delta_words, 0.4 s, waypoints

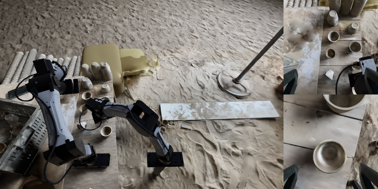R -216 881 444, -14 92 37, 92 -2 39, 92. L -360 603 452, -12 82 56, 98 1 19, 98. Camera 1427, 2 82 57, 100 -2 0

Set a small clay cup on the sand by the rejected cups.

R left 6 down 32 away 15 tipleft 1 close 6 L left 55 up 40 near 9 tipaway 14 ccw 10 tipleft 3
